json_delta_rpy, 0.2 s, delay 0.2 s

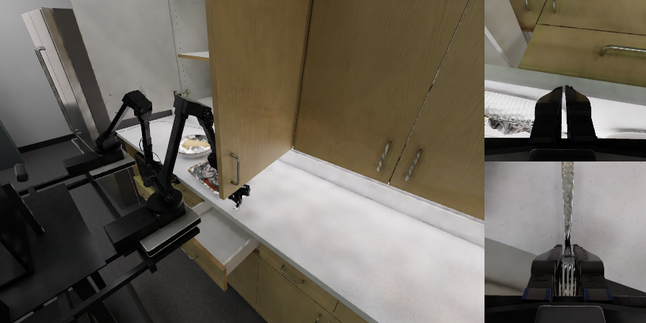R 325 -335 69, 36 -2 -93, 41 -89 18, 14. L 237 81 14, 53 -16 -84, 1 98 -18, 3. Camera -228 -897 780, 61 59 -52, 70 -72 0

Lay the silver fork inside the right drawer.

{"right": {"position": {"x": -14.6, "y": 5.5, "z": -3.9}, "rotation": {"roll": 0.6, "pitch": -0.4, "yaw": 4.3}, "grip": 0.00}, "left": {"grip": 0.05}}
